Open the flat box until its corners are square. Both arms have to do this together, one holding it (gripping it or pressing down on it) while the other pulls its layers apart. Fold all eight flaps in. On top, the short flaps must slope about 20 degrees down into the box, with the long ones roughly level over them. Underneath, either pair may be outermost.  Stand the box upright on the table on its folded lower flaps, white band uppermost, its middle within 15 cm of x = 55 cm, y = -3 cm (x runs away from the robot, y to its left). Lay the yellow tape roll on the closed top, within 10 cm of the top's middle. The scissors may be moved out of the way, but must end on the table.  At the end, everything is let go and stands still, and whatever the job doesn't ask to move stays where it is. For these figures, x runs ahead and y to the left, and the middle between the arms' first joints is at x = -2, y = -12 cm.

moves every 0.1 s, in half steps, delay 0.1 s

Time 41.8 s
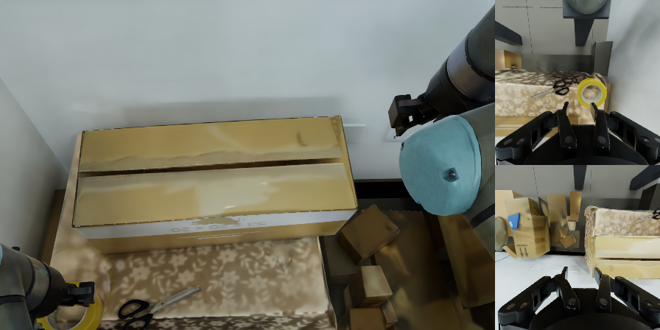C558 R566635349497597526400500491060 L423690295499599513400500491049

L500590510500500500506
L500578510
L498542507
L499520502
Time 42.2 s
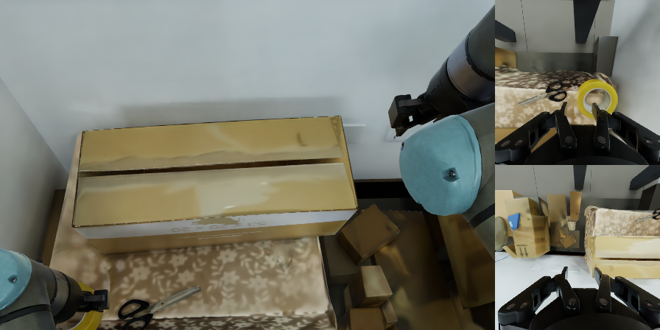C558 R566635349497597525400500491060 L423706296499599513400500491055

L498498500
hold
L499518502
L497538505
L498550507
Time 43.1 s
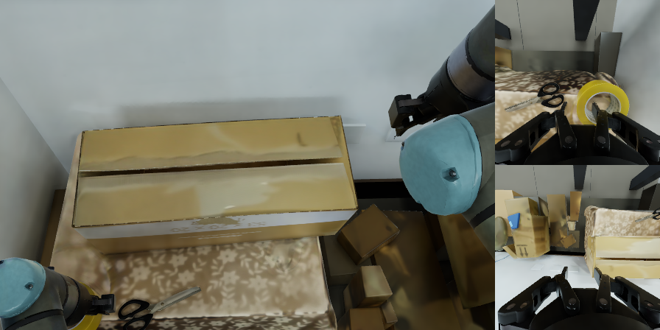C558 R566635349497597526400500491060 L422717298499599513400500491055

L499534504
L499522502500500500460
L500512502500500500460
L500502502502500500460
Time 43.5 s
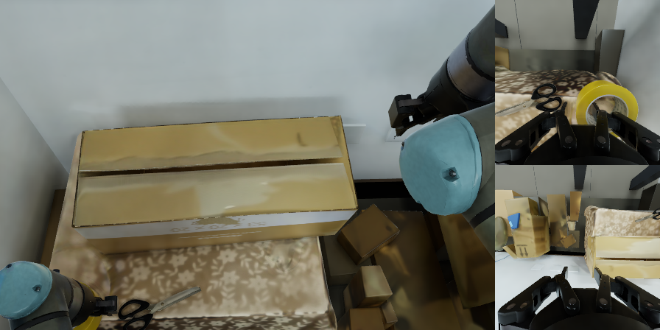C558 R566635349497597526400500491060 L422722298499599513400500491046

L500502502502500500461
L500500500500500500475
L500500500500500500476
L500500500500500500476
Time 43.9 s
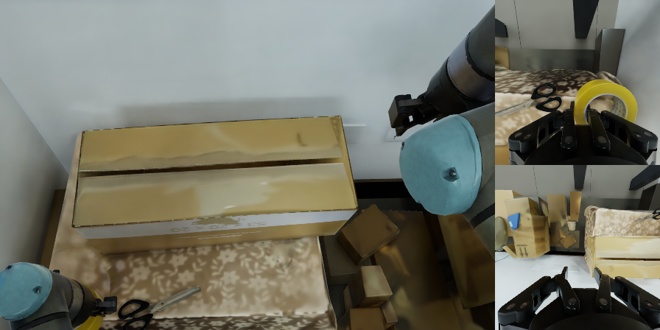C558 R566635349497597526400500491060 L422722298499599514400500491024

hold
hold
hold
L500478500
L501456498
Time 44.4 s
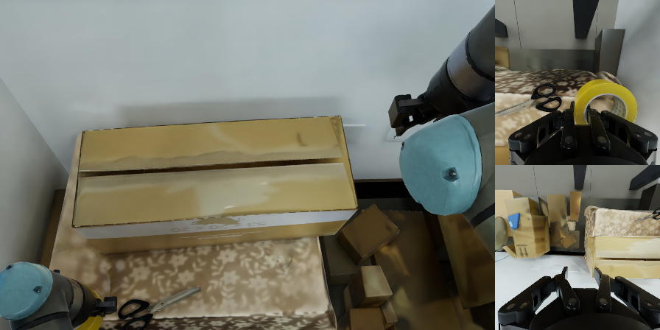C558 R566635349497597526400500491060 L422722298499599514400500491024

L502414500
L504390501
L507366502
L509362502
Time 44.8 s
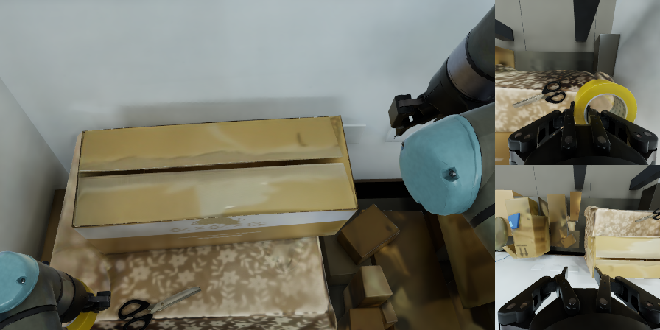C558 R566635349497597526400500491060 L423708297499599513400500491024

L508358500
L508358500
L508358500
L509358502
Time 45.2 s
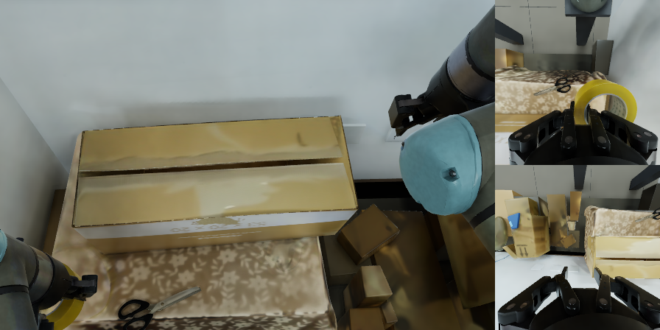C558 R566635349497597526400500491060 L424683297499599513400500491024

L516370508
L526382514
L554422538
L576452560504500501490
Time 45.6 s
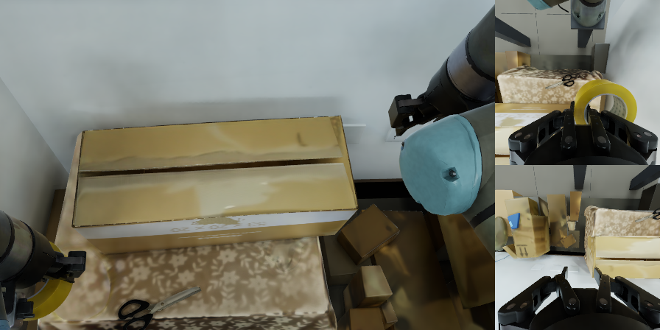C558 R566635349497597526400500491060 L428661299499599514400500491024

L599486579
L605492586506500501490
L610498589504500501490
L610498589506500501490
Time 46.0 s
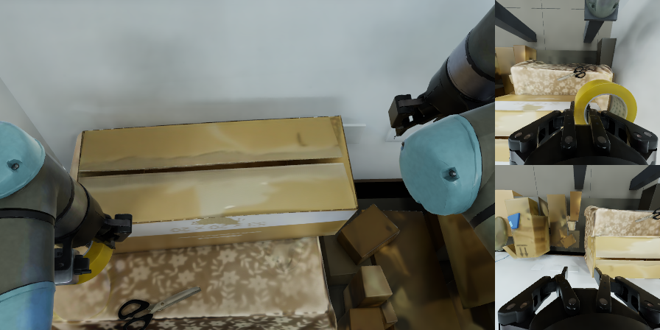C558 R566635349497597526400500491060 L445657312499599516400500491024

L607498587
L609498587506500501490
L610498589
L612498588506500501490
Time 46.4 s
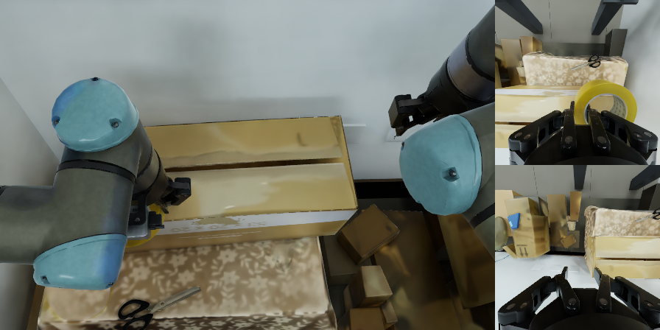C558 R566635349497597526400500491060 L465657328498598519400500491024

L610498589
L610498589506500501490
L603502586
L597508579506500501490
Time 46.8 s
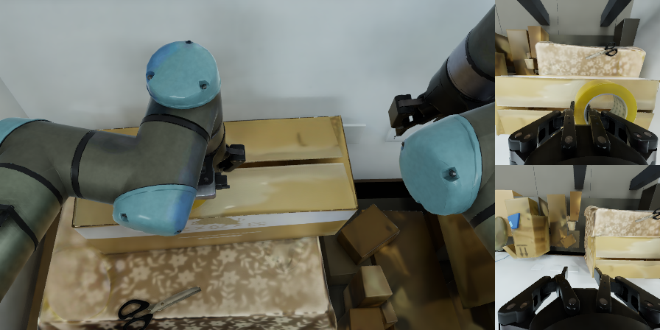C558 R566635349497597526400500491060 L484657343498598521400500491024

L567524556
L539540536
L510546516
L504546509
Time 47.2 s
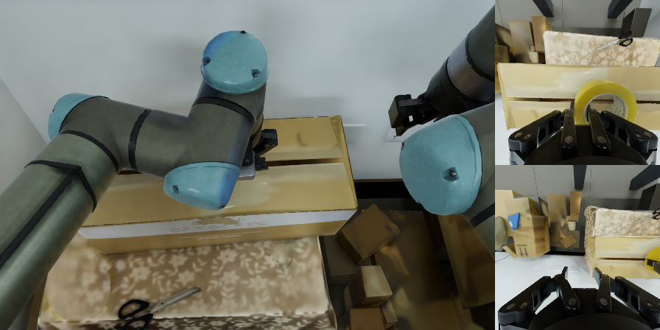C558 R566635349497597526400500491060 L495662353498597523400500491024

L501534504
L501526504
L500512502
L500506500
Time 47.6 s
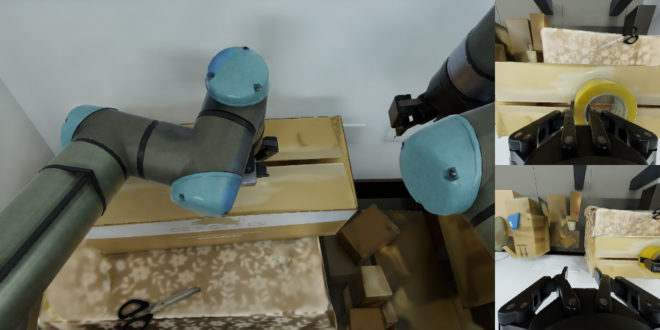C558 R566635349497597526400500491060 L496668354498597523400500491024

hold
hold
hold
hold
L500498502500500500522
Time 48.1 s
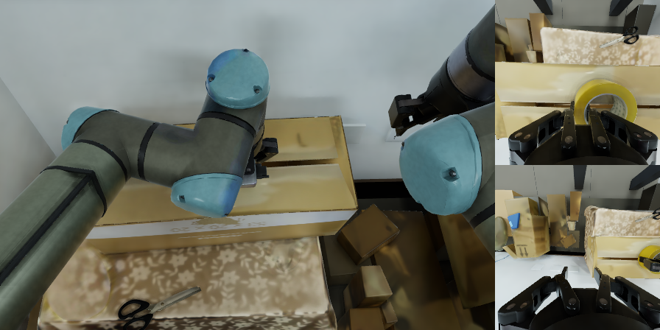C558 R566635349497597526400500491060 L496669353498597523400500491024

L500498500500500500522
L500496500500500500522
L500496500500500500514
L500484498
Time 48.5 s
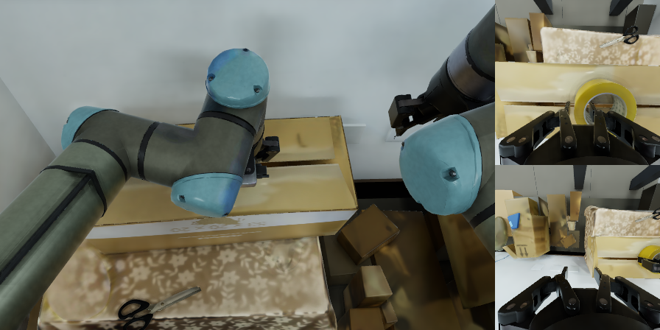C558 R566635349497597526400500491060 L496669354498597523400500491044

L500470498
L499440494
L500418492
L480408478
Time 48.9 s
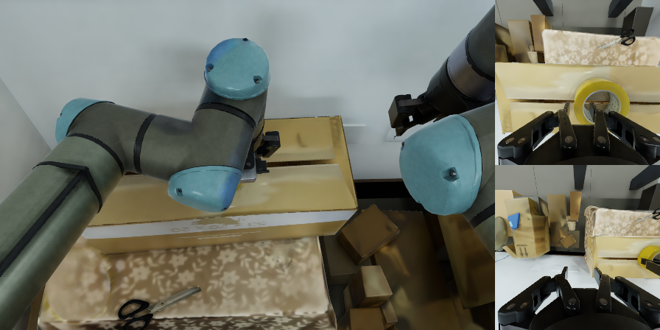C558 R566635349497597526400500491060 L495662353498597523400500491045

L461414466
L435424454502500500507
L428428449500500500507
L423432445500500500510
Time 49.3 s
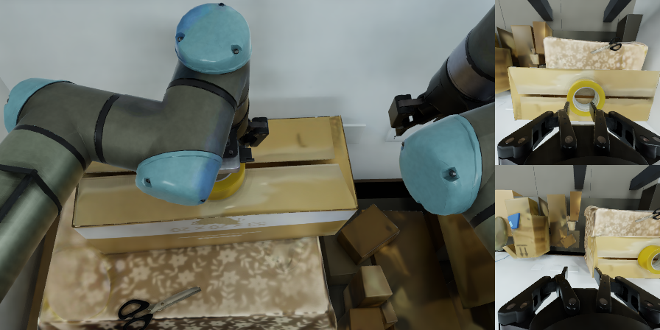C558 R566635349497597526400500491060 L488647347498597524400500491049

L423430445
L423432445500500500507
L423432445
L450456465
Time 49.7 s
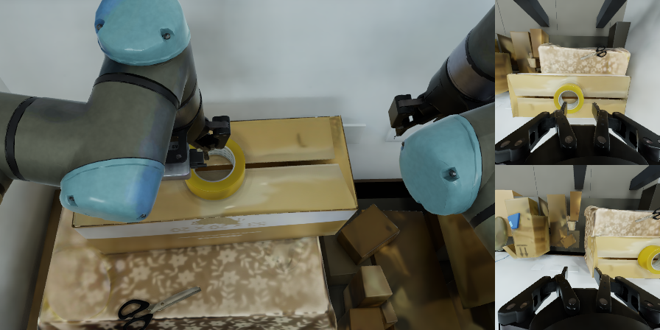C558 R566635349497597526400500491060 L474635337497597524400499491057

L477480483
L500500500
hold
hold
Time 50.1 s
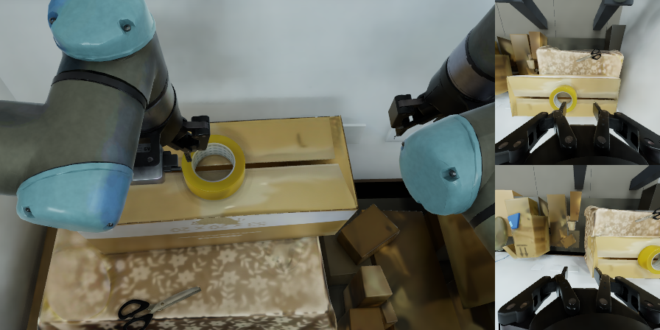C558 R566635349497597526400500491060 L470631334497597524400499491059

hold
hold
hold
hold
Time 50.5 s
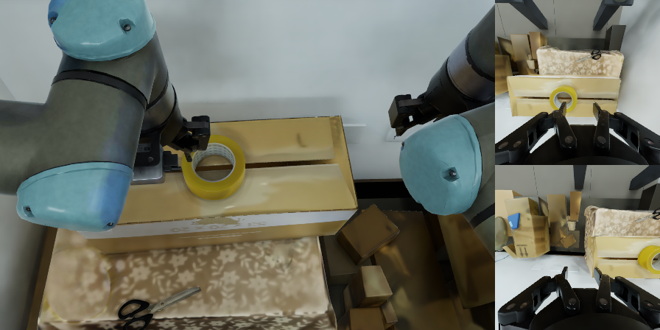C558 R566635349497597526400500491060 L470631334497597524400499491059

hold
hold
hold
hold
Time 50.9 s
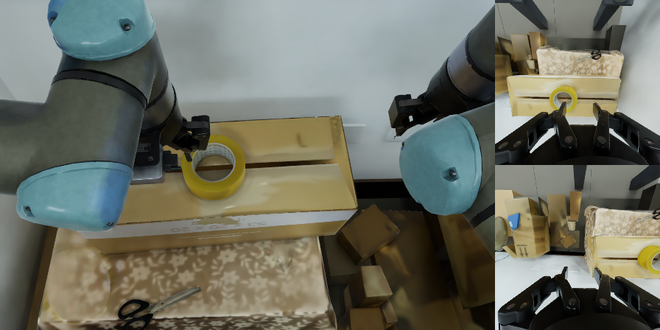C558 R566635349497597526400500491060 L470631334497597524400500491059

hold
hold
hold
hold
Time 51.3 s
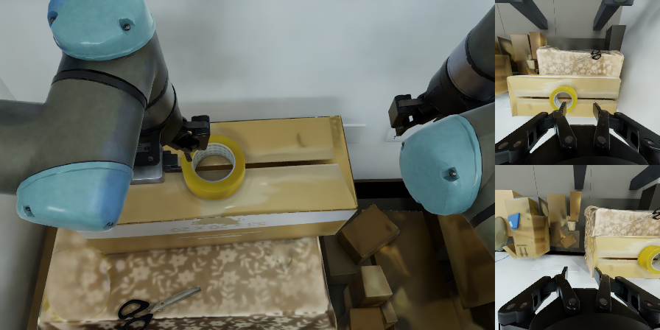C558 R566635349497597526400500491060 L470631334497597524400500491059

done
